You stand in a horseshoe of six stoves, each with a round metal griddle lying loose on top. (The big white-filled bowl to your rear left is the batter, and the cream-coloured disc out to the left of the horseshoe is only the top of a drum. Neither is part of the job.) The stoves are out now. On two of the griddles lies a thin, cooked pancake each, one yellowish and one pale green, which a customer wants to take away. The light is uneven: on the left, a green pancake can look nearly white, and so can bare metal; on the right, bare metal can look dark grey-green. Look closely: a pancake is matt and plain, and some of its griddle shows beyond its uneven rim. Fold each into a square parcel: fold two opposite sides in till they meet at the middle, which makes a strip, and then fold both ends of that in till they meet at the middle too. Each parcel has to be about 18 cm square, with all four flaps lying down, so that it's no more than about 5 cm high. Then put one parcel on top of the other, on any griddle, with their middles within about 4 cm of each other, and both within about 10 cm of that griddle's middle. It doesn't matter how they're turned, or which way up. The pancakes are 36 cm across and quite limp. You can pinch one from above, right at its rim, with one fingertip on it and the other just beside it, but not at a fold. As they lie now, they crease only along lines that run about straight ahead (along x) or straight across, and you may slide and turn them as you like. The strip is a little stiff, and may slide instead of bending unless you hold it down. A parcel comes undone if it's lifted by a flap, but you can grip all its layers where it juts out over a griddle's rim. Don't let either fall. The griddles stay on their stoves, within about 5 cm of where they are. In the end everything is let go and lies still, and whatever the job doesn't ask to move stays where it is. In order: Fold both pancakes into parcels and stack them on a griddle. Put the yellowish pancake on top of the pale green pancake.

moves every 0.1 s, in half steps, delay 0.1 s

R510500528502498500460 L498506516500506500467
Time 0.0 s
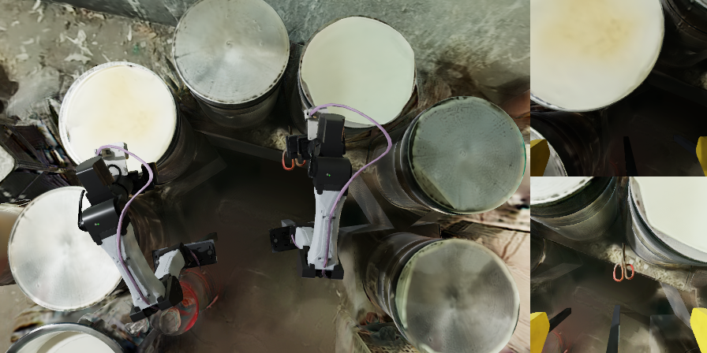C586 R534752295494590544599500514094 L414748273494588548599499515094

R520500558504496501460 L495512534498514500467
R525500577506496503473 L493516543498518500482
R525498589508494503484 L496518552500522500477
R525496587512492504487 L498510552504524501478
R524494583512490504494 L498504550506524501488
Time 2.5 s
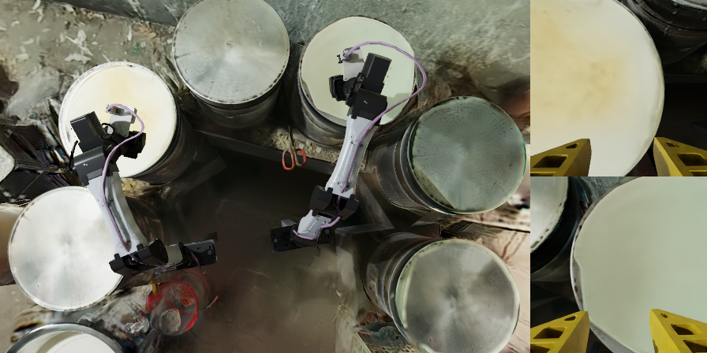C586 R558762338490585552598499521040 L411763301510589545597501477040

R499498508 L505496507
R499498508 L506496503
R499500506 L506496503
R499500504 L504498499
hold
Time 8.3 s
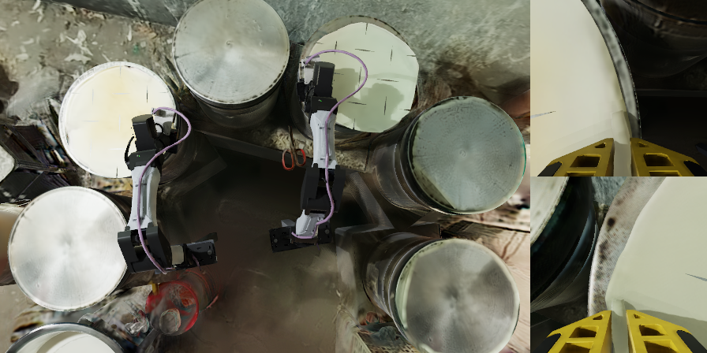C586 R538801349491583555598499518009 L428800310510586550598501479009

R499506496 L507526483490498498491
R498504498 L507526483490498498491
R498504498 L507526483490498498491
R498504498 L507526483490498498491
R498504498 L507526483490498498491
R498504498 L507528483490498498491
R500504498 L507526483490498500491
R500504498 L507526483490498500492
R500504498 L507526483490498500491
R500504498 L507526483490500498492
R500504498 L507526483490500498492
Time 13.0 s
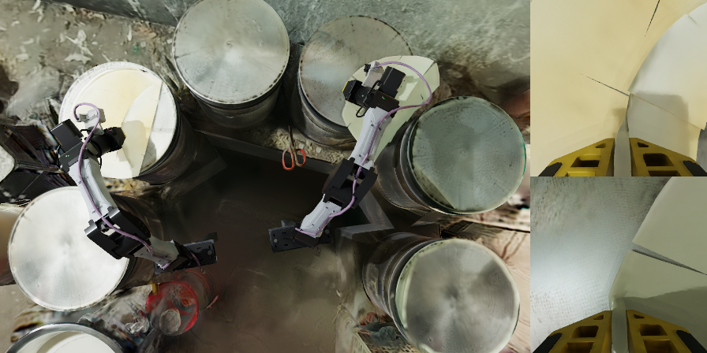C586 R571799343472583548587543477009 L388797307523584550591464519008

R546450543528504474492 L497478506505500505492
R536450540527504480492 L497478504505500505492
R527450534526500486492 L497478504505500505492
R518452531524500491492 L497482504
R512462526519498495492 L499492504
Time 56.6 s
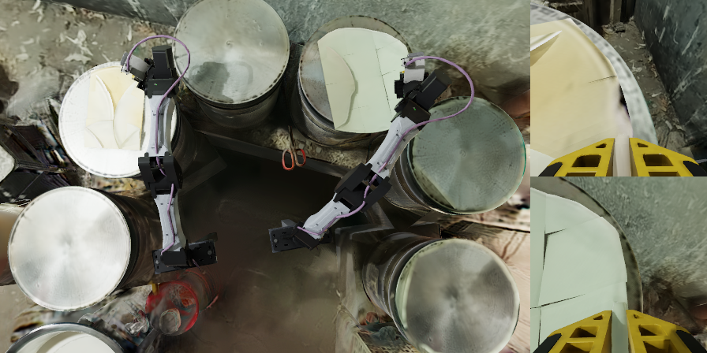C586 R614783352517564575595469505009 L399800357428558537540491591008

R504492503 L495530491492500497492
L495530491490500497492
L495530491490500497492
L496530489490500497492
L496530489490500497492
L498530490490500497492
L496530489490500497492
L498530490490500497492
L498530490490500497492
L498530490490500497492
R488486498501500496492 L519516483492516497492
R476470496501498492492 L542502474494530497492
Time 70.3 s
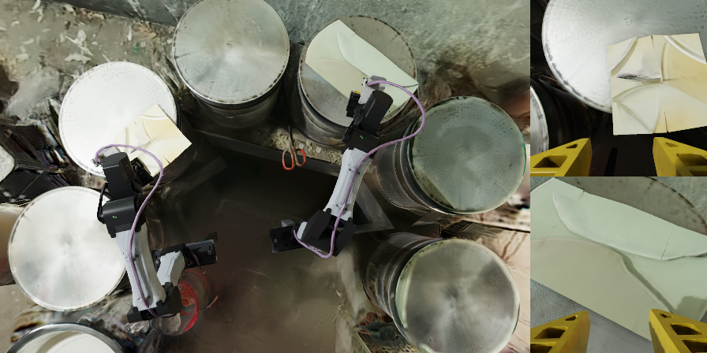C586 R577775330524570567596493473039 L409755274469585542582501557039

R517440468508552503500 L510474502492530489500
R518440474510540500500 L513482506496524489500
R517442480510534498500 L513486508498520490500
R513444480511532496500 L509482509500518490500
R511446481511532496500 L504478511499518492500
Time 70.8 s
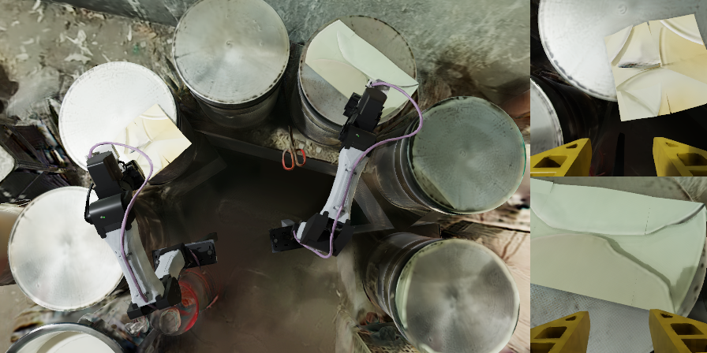C586 R577774326531575558589498455039 L409752272475589538587503549039

R511444481511532496500 L502476510499518492500
R513442482511532496500 L504478511499518492500
R514444486513526494500 L506484511501514492500
R513450492513520492500 L508488513505512493500
R513456494512516490500 L510492514507510493500
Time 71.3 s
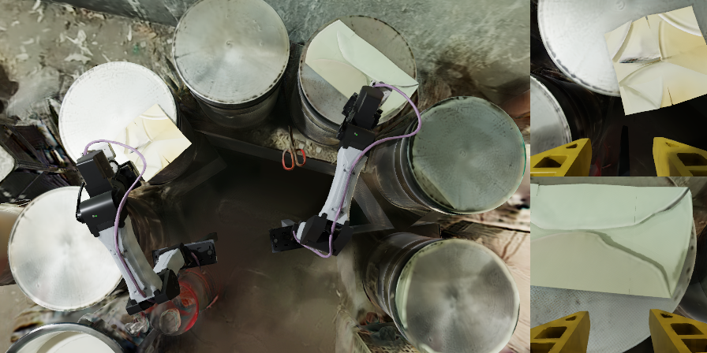C586 R577773324535578552583501444039 L408749271479591535590504544039

R515454496512512488500 L507490517509508493500
R514452498514512488500 L507490517509508493500
R514452500514510488500 L507490519509508495500
R512452502514508488500 L505490517509506495500
R510458503514506490500 L504492515507504497500
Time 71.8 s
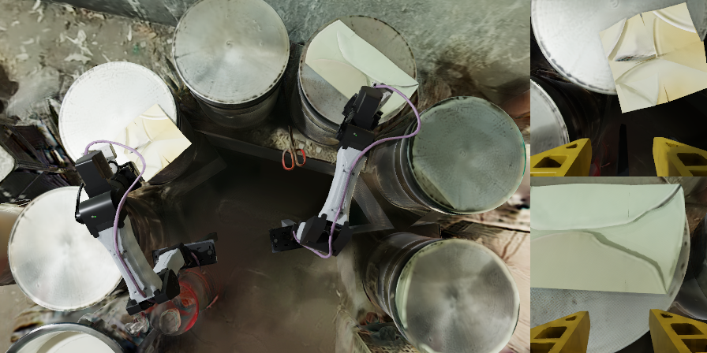C586 R577771323538577551580500440039 L409749271482591536591501542039

R507472505509504493500 L500496512
R505490505505502497500 L498498510
R501502504 L497498506
R500508502
R498510502
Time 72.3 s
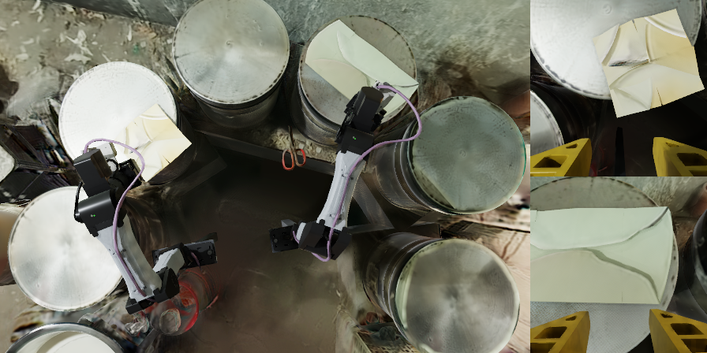C586 R579766323543572554579500438039 L409748273484591539592499540039

R498510500
R498510500
R498510500
R498510500
R498510500
R498510500
R498510500
R524526504498506502500
R550542506498514502500
R569556509498520502500
R562546505498520502500
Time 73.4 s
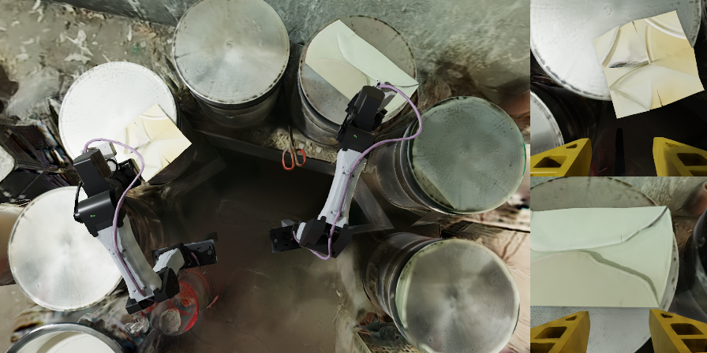C586 R582769324544573553577500437039 L409748273484591539592499540039

R564540506502520500500
R569534509504522499500
R584542509505526497500
R570536505502524498500
R566540506503522496500
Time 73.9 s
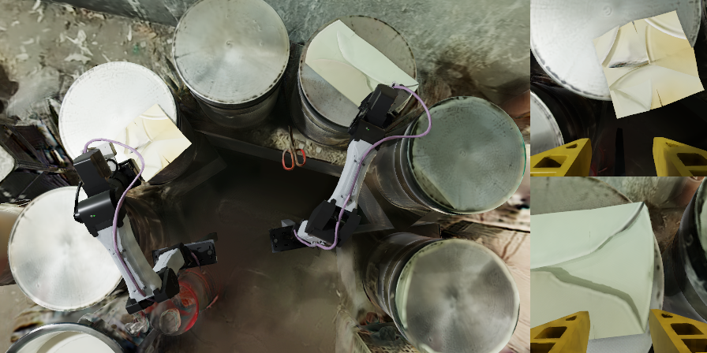C586 R594779326548574546569500428039 L409748273484591539592499540039

R566540508503522496500
R573548509503524496500
R564542506503520496500
R546538505503514496500
R531526507505510495500
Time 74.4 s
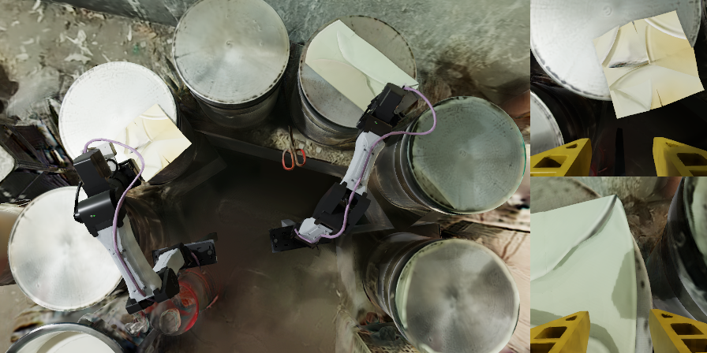C586 R603790327552575540562499421039 L409748273484591539592499540039

R525532506505508495500
R522542501502508498500
R520540499500506498500
R519524497500506498500
R517518496500506498500
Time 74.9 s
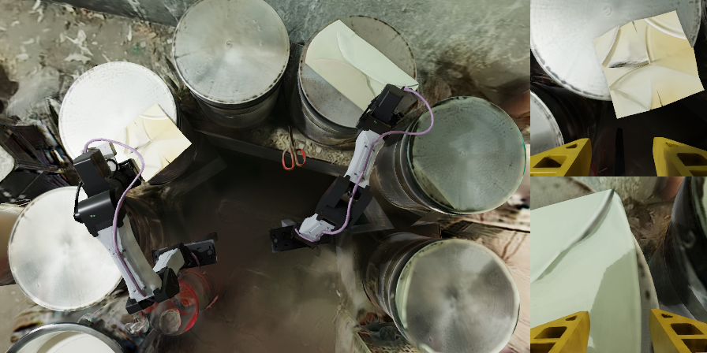C586 R605796329554574540560500420039 L409748273484591539592499540039

R515518496500506498500
R515524494500506498500
R514530490498506500500
R514530490498506500500
R513522492498506500500
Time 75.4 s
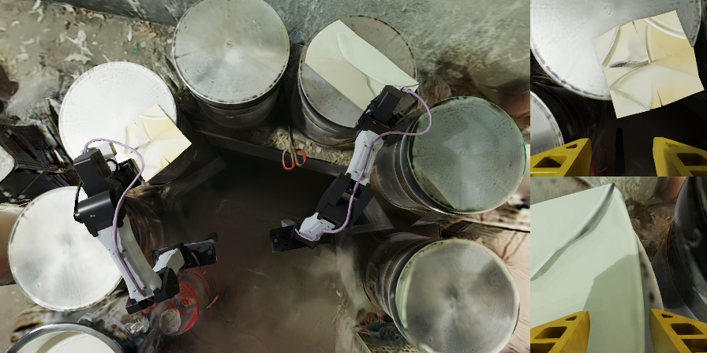C586 R606799329554573541560500420039 L409748273484591539592499540039

R514520490498506500460
R512520490496506499460
R510518489496506501481
R508520489496504501489
R508520487496504501489
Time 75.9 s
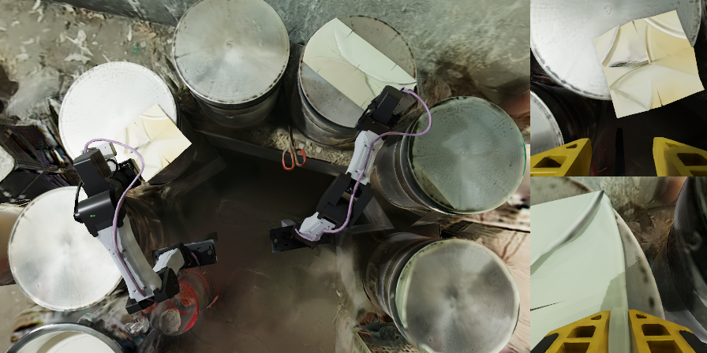C586 R606799330555572542560501420011 L409748273484591539592499540039

R508520487494504501489
R506520487493504503490
R504520486493504503490
R504518486493504503490
R504518486493502503490
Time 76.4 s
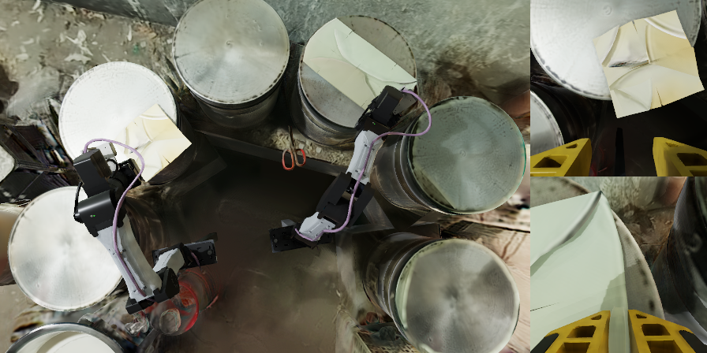C586 R607799330556571542559501419011 L409748273484591539592499540039

R502518486493502503490
R502516488493502503490
R502516488493502503490
R500516488493502503490
R500516488493502503490
R500514488493502503490
R500514488493502503490
R500514488493502503490
R500514488493502503490
R500514488493502503490
R500514488493502503490
R500514488493502503490
R500514488493502503490
R500514488491500503490
R500514488491500503490
R500514488491500503490
R500514488493500503490
R502470488485500490490
R502428488479500477490
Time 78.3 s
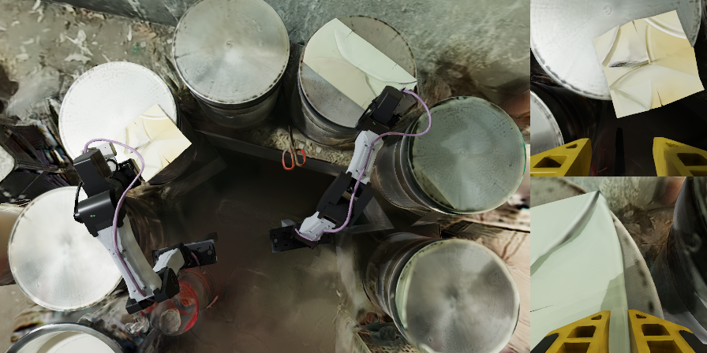C586 R607799330556571542559502419011 L409748273484591539592499540039

R502384490473500466490
R494348501474498458490
R489358517489494464490
R482342528494490463490
R476334525492490462490
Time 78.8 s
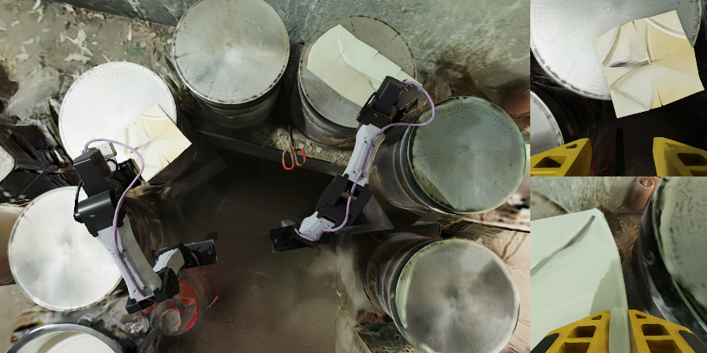C586 R609789326567570526555478420011 L409748273484591539592499540039

R480346525499490467490
R470336538505488466490
R458344536501488468490
R462362535504490472490
R446356548508488471490
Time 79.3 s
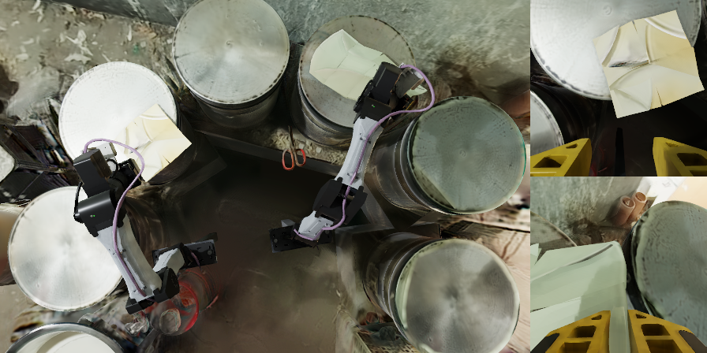C586 R607771330576561522553462425011 L409748273484591539592499540039

R433362553505486470490
R422374563507484471490
R413382568508482473490
R416400558510482477490
R418422558511480481490
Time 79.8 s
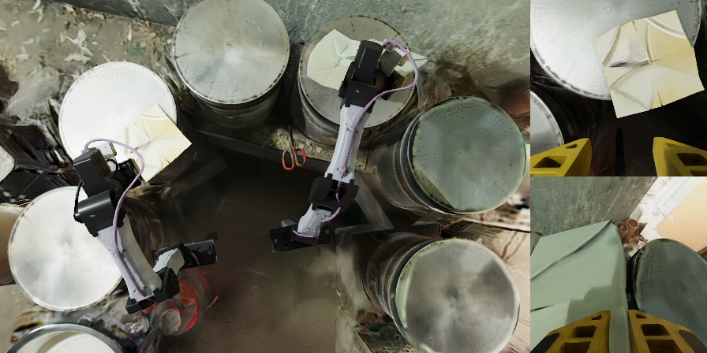C586 R596757340582552526553451430011 L409748273484591539592499540039

R416442558514476486490
R414452560516474490490
R424476557519468495490
R436506551516464498490
R445522544514460500492
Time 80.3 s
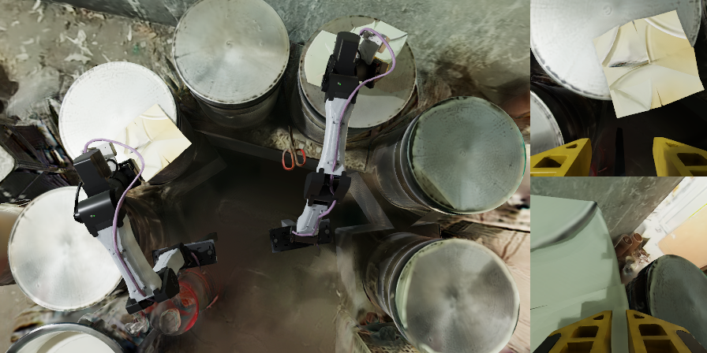C586 R585760348582548532557445438009 L409748273484591539592499540039

R452502537521460505492
R454492535523458510492
R455514532514456512492
R455544532507456517492
R451560531503458523492
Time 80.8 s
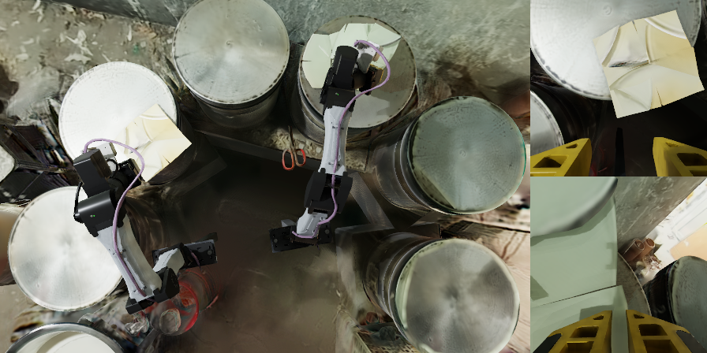C586 R586771348578548540562449441009 L409748273484591539592499540039

R445562530500456524492
R437544531499458520492
R427548529495458521492
R425560525489460521492
R426570521486462522492
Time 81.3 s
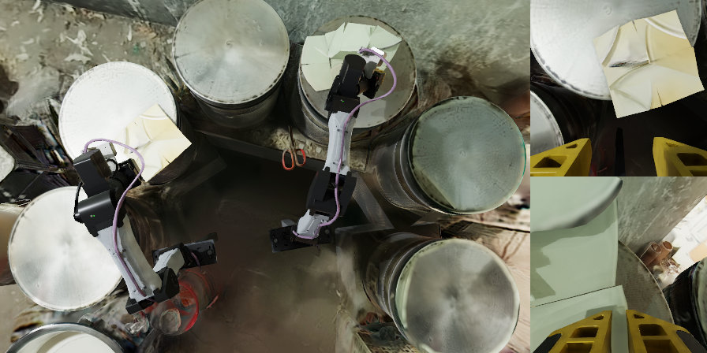C586 R589777350572549549568459440009 L409748273484591539592499540039

R427574517483462522492
R429576511479464519492
R432578508477466517492
R432580506473466516492
R435584502471468516492
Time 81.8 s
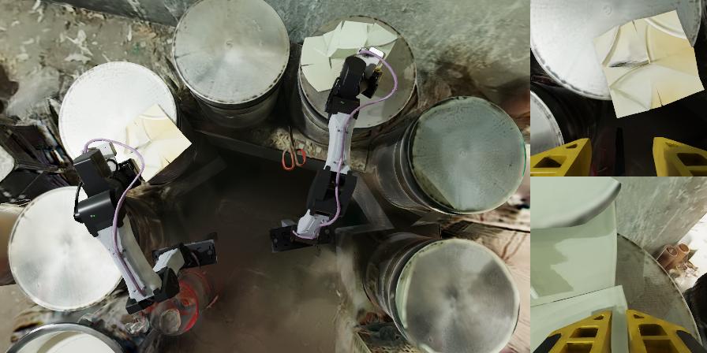C586 R587779352567549555573467441009 L409748273484591539592499540039

R437588501469468516492
R438590499470468514492
R438588499470470514492
R438586497468470511492
R440584493466472509492
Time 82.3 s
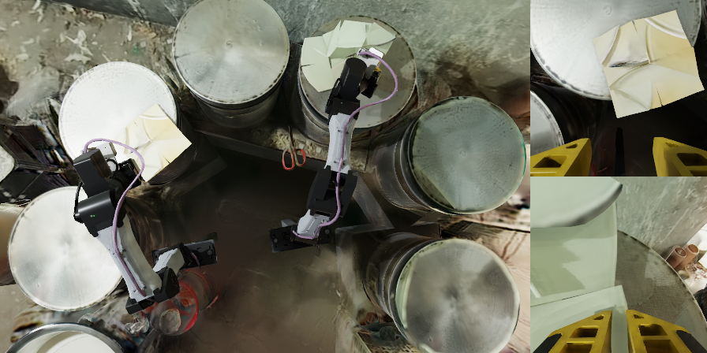C586 R587780353564550558576470442009 L409748273484591539592499540039

R440582493466472509492
R440582493464472509492
R440582493464472509492
R440582493464472509492
R440582493464472509492
R440582493464472509492
R443582491464472509492
R440582493464472509492
R440582493464472509492
R440582493464472509492
R500500500500500500492
